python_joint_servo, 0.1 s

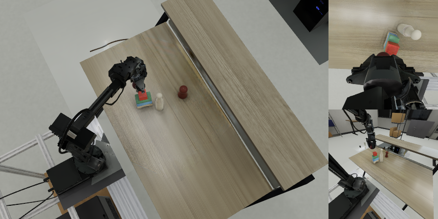R joints 30 0 14 -2 76 25, 259 136 168, 0 0 -100, 4 -100 0, 32. Camera 150 -235 1105, 15 25 -96, 87 -49 1
arm.servo_j([0.517, -0.007, 0.248, -0.035, 1.328, 0.444])
arm.gripper.move(0.032)

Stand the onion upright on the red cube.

arm.servo_j([0.441, -0.007, 0.315, -0.044, 1.258, 0.411])
arm.gripper.move(0.000)
